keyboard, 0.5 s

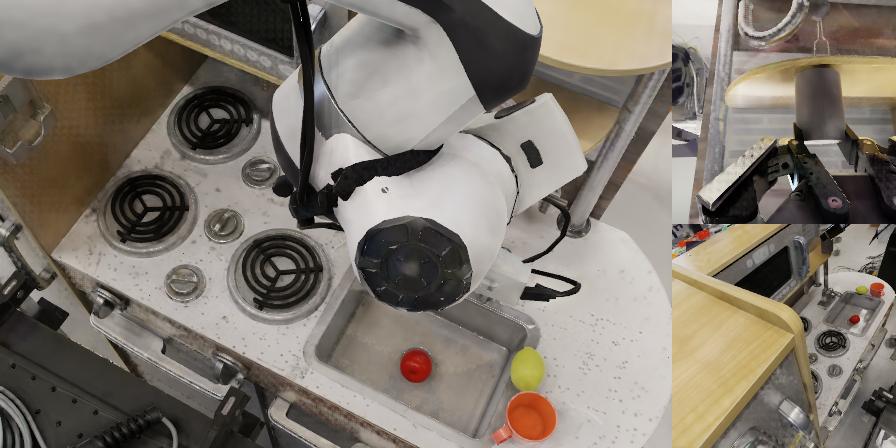R 154 599 458, 31 58 76, -92 -1 39, 37. Camera 906, 0 87 49, 100 0 0

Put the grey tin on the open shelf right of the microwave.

> x37
